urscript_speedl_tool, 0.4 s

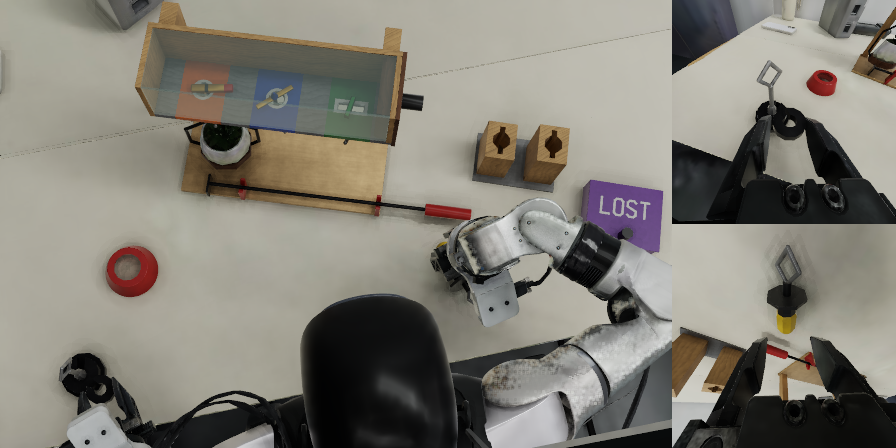R 149 1022 251, -11 97 21, -89 0 -45, 46. L -281 1024 77, -43 44 79, 88 -1 48, 34. Camera 1085, 0 96 27, 100 0 0

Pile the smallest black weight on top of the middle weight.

speedl(in_tool([0.000, 0.000, 0.000, 0.00, 0.00, 0.00]), a=5) # right
rq_move(110) # right
speedl(in_tool([0.000, 0.001, 0.001, 0.00, 0.00, 0.00]), a=5) # left
rq_move(255) # left
